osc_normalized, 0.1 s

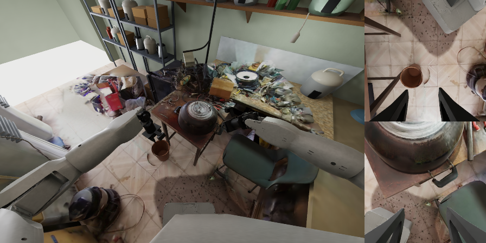R 579 -223 221, 46 20 -87, 41 -91 0, 54. L 506 228 176, -17 -20 -97, -78 62 1, 39. Base. Head 0 54. Camera 159 62 837, 59 0 -80, 0 -100 -1

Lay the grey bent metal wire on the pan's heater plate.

[0.000, 0.000, 0.000, 0.000, 0.000, 0.000, -0.23, 0.000, 0.000, 0.000, 0.000, 0.000, 0.000, 0.12, 0.032, 0.000, 0.000, 0.000, 0.000]
